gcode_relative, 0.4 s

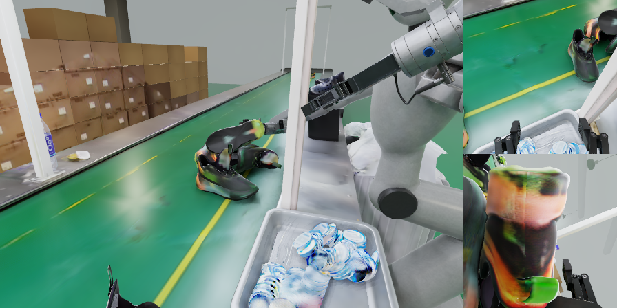R 567 -191 147, 47 87 15, 19 -27 94, 50. L 255 425 377, 76 -31 -57, -37 -93 0, 70. Camera 249 939 463, 30 -89 -34, -95 -32 0

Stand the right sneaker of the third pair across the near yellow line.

T1 G91 G1 X0.0 Y-0.6 Z-0.1 A0.0 B0.0 C0.0 S10.4
